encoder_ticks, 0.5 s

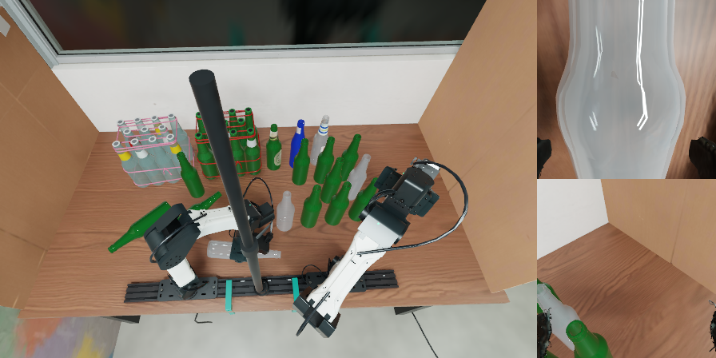R joints -45 43 73 -53 -2 0, 168 -410 405, 67 -64 -38, -69 -72 0, 91. L joints -56 95 54 -61 0 43, 126 72 51, -10 17 -98, -98 13 13, 90. Camera -200 -23 1008, 55 -1 -84, -4 -100 -1
1542,2538,2876,1448,2024,2053,91,1413,3126,2665,1359,2045,2535,90

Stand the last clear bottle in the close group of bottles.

1542,2538,2876,1448,2024,2053,91,1414,3151,2629,1409,2049,2531,91
